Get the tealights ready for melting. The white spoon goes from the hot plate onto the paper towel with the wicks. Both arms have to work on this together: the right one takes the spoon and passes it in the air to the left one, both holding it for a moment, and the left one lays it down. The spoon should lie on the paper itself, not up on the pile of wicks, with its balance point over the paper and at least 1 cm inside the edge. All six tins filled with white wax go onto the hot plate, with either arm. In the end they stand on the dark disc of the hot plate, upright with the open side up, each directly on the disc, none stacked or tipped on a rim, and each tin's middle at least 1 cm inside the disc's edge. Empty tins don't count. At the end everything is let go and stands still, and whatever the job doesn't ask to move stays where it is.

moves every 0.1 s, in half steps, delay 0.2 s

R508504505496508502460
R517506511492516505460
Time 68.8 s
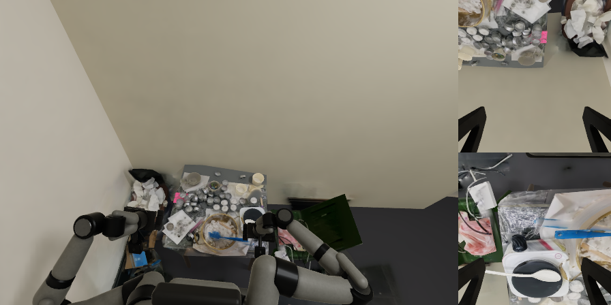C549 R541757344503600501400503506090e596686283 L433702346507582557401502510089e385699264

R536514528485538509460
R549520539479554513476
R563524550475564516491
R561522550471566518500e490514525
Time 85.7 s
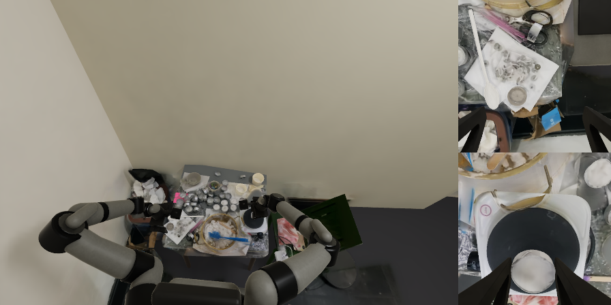C549 R540773380476597497491500600039e579677309 L437761361530595497490501401089e399648307

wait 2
R502508500
R502518498
R498524498
R500528496
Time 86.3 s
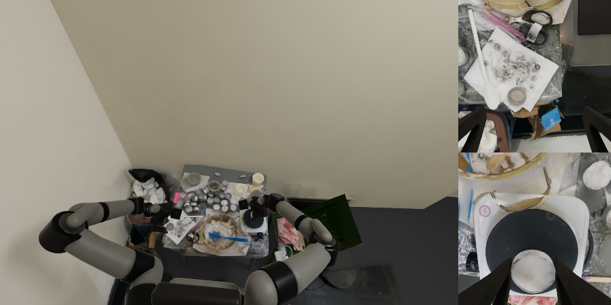C549 R540773381476597498490499600039e578678309 L437761361530595497490501401089e399648307

R500524498
R500520498
R498512498
R498506498
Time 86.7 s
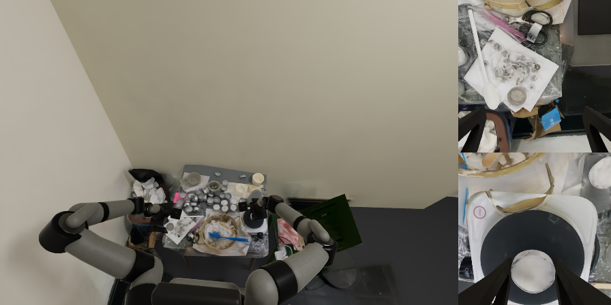C549 R540778380476597498490500600039e578680310 L437761361530595497490501401089e399648307

R500504498500500500514
R502504500500500500508
R500502500500500500506
R500504498
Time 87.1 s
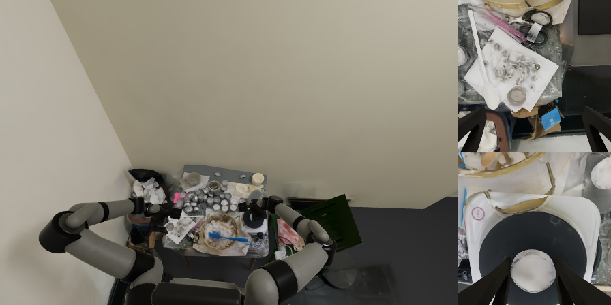C549 R540778380476597498490500600048e578680310 L437761361530595497490501401089e399648307

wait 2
R502484500
R504466500
R499458508502494496500
R493460514502488494500
R468480528505466488500
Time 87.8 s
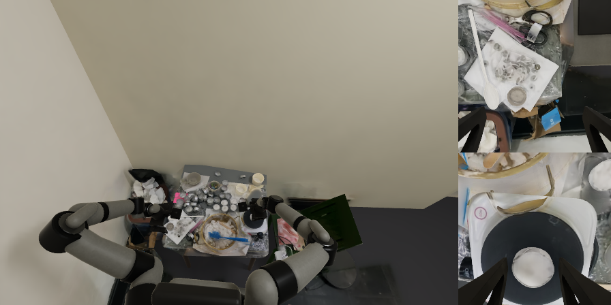C549 R540774381476597498488499599048e577679311 L437761361530595497490501401089e399648307

R445496544509446481500
R422504557513432479500
R416502564515426477500
R422502561513432479500
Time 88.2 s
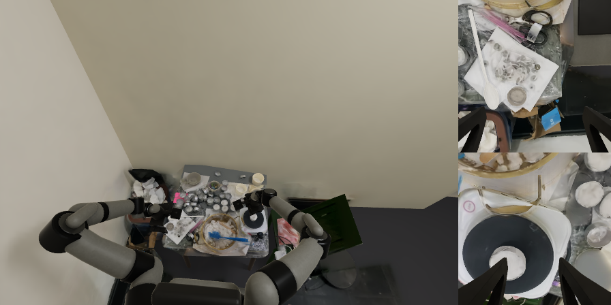C549 R532773388489599498456497590048e570679317 L437761361530595497490501401089e399648307

R426498559511438481500
R443512544509452485500
R456528529505466488500e448534525
R475552510502482496500e465544514
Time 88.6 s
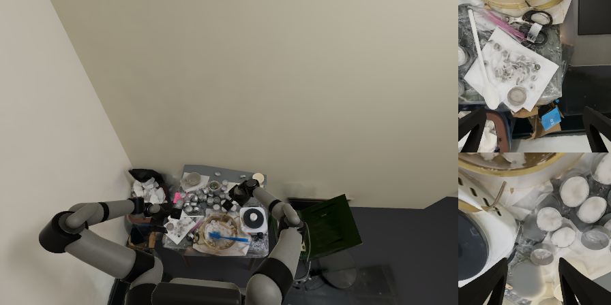C549 R519774400503600506422499563048e556684326 L437761361530595497490501401089e399648307

R492568497
R501558492
R500538494
R492512503
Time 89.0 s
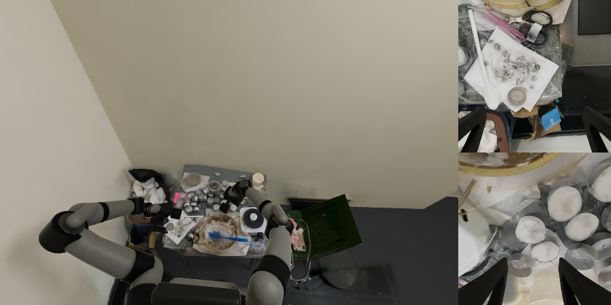C549 R517785401505600506418501557048e549690329 L437761361530595497490501401089e399648307

R492500505
hold
hold
hold
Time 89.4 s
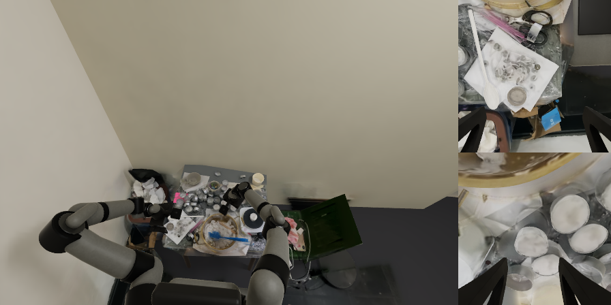C549 R516786401505600507417500557048e548692329 L437761361530595497490501401089e399648307

hold
R500508498
R500518494
R497530492
R495536492
R496530494
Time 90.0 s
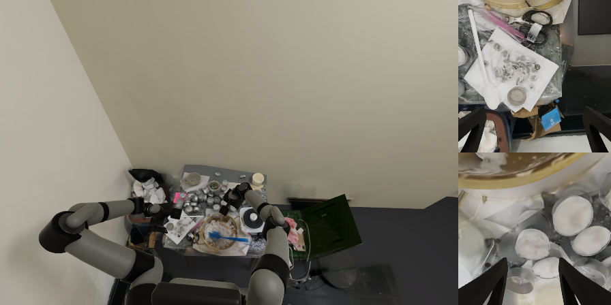C549 R516789401505600507417500556048e547693329 L437761361530595497490501401089e399648307

R494520496
R496510500
R498508500
R498506500500500500479
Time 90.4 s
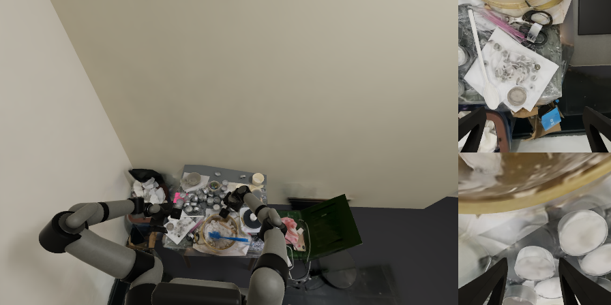C549 R516794400505600507418500557048e546696329 L437761361530595497490501401089e399648307

R498504500500500500479
R496500500500500500490
R498500498500500500493
R498500498500500500493
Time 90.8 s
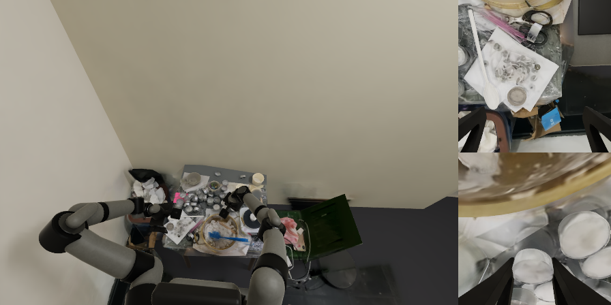C549 R516794400505600507418500557034e545696329 L437761361530595497490501401089e399648307

R500500500500500500493
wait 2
R506488496
R512474495
R512446499
R514424507
R518404507
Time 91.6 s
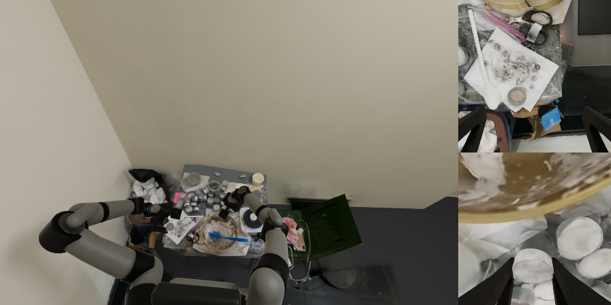C549 R516790399504600506417500556034e549693328 L437761361530595497490501401089e399648307

R528394502502496498490
R574420497502484498490
R610448491500474498504
R621478486500474498500e552484473
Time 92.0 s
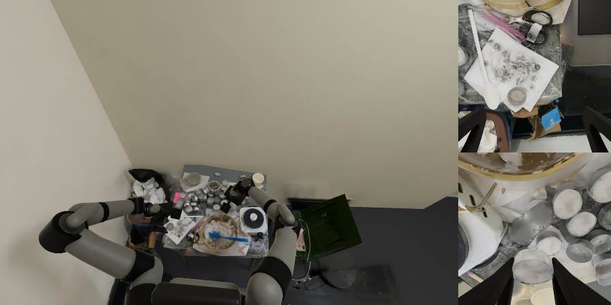C549 R519771399503600508414498550034e557684326 L437761361530595497490501401089e399648307

R613486487500476496490e544492475
R571502485500484500490
R537520480500490500504
R515528481
